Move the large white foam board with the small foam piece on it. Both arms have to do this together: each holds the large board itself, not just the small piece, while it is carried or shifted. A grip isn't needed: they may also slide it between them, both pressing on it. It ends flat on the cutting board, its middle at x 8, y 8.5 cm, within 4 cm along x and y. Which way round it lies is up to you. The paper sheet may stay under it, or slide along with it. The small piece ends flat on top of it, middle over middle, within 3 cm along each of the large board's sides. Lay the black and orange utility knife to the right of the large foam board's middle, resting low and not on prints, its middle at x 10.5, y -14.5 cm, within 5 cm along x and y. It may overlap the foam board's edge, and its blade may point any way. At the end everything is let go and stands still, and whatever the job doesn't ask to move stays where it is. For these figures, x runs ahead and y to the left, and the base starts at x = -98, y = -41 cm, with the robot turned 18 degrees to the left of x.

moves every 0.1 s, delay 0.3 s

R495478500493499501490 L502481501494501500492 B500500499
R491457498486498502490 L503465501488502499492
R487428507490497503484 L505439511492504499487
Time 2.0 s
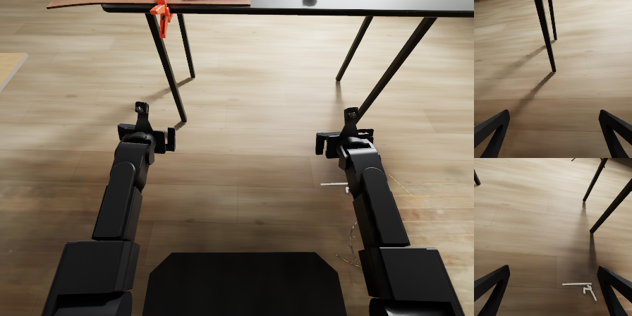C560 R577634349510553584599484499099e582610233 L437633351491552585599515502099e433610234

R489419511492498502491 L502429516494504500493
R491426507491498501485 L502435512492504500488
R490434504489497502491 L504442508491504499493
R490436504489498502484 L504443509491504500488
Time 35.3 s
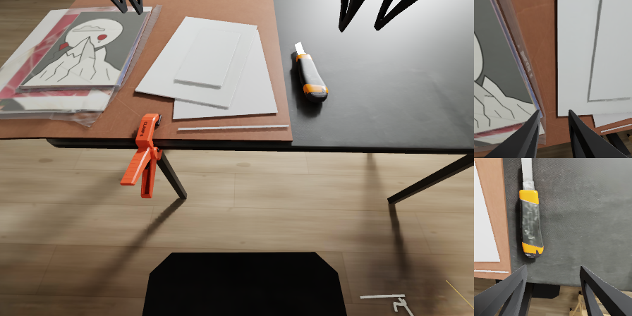C560 R552554343499600503600500509060e607489293 L450556361506600498597494475031e412489295

R501502497
R502501499
hold
hold
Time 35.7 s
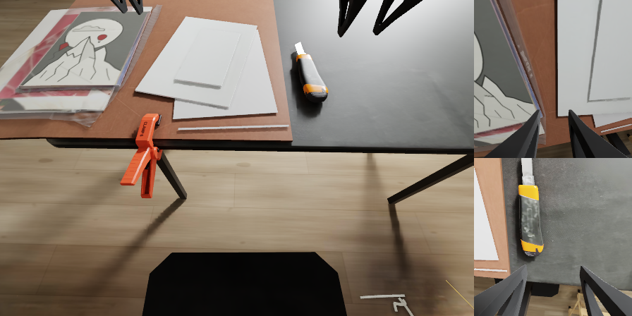C560 R552555341500600501599500510060e607489293 L450556361506600498597494475031e412489295

hold
hold
hold
hold
hold
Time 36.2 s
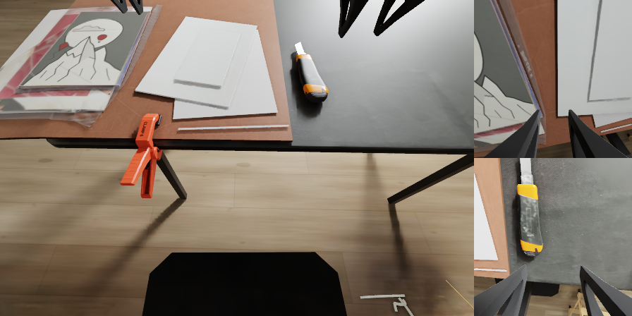C560 R552555341500600501600500510060e607489293 L450556361506600498597494475031e412489295

hold
hold
hold
hold
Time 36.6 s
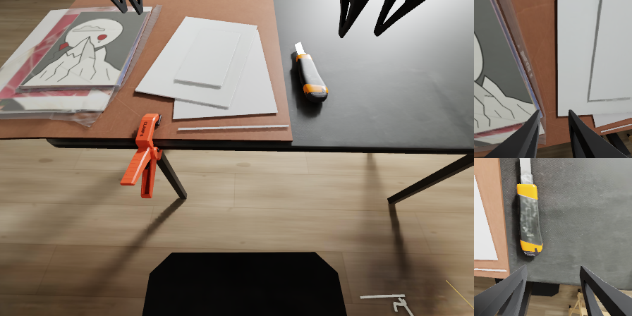C560 R552555341500600501600500510060e607489293 L450556361506600498597494475031e412489295

hold
hold
hold
hold
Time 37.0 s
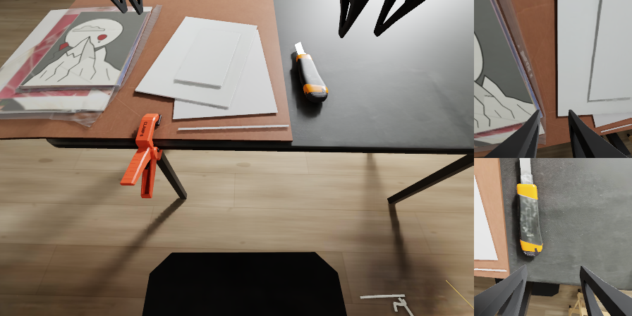C560 R552555341500600501600500510060e607489293 L450556361506600498597494475031e412489295

hold
hold
hold
hold
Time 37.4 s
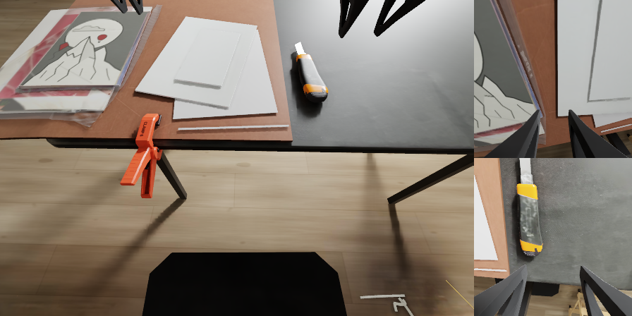C560 R552555341500600501600500510060e607489293 L450556361506600498597494475031e412489295

done
